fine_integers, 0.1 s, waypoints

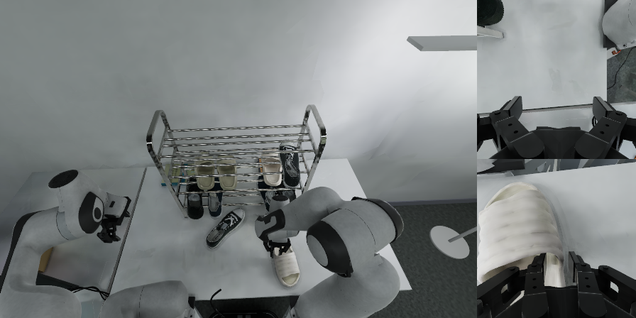R 230 -171 46, -45 0 -89, 7 100 -3, 28. L 244 452 368, 1 -3 -100, -100 6 -1, 85. Camera -81 -4 1135, 65 1 -76, -1 -100 -2
23026,-17090,4551,-1088,-26750,200,2782,24372,45221,36789,21455,-22770,433,8479

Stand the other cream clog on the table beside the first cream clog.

23659,-17050,5177,-1007,-27198,190,2761,24351,45177,36789,21369,-22924,510,8476
